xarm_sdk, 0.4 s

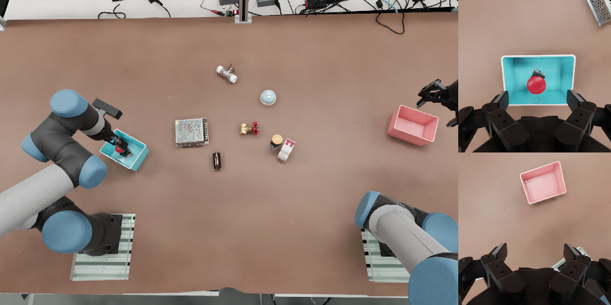R 325 -527 320, 0 -1 -100, -66 -75 1, 85. L 312 472 139, 0 1 -100, -48 -88 -1, 85. Camera -28 33 1042, 31 3 -95, 1 -100 -3
right.set_servo_cartesian([325.4, -527.0, 319.8, 179.3, -0.5, -41.3])
right.set_gripper_position(849)
left.set_servo_cartesian([311.8, 472.4, 139.0, -179.7, 0.2, -28.5])
left.set_gripper_position(846)

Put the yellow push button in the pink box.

right.set_servo_cartesian([336.0, -516.4, 314.9, 179.3, -0.4, -37.0])
left.set_servo_cartesian([313.1, 470.5, 158.3, -179.7, -0.1, -28.4])
left.set_gripper_position(848)
